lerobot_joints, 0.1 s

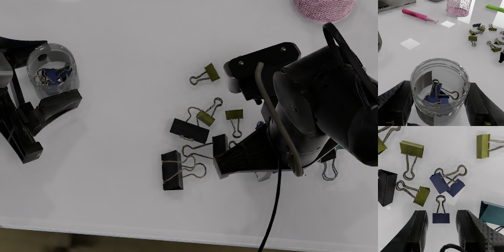R joints 29 105 -61 -1 46 12, 275 -127 13, 0 0 -100, 39 -92 0, 29. L joints -1 121 -40 66 -57 -22, 353 126 28, 50 -76 -41, -83 -56 2, 50. Camera 10 1 853, 34 -3 -94, 5 -100 5
{"right_j1.pos": 29.4, "right_j2.pos": 104.6, "right_j3.pos": -61.1, "right_j4.pos": -0.6, "right_j5.pos": 45.8, "right_j6.pos": 11.6, "right_grip.pos": 32, "left_j1.pos": -1.5, "left_j2.pos": 120.6, "left_j3.pos": -40.1, "left_j4.pos": 66.4, "left_j5.pos": -57.1, "left_j6.pos": -22.3, "left_grip.pos": 55}

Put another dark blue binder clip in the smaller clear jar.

{"right_j1.pos": 29.8, "right_j2.pos": 104.6, "right_j3.pos": -61.1, "right_j4.pos": -1.2, "right_j5.pos": 45.8, "right_j6.pos": 11.6, "right_grip.pos": 27, "left_j1.pos": -1.5, "left_j2.pos": 120.6, "left_j3.pos": -40.1, "left_j4.pos": 66.4, "left_j5.pos": -57.1, "left_j6.pos": -22.3, "left_grip.pos": 49}
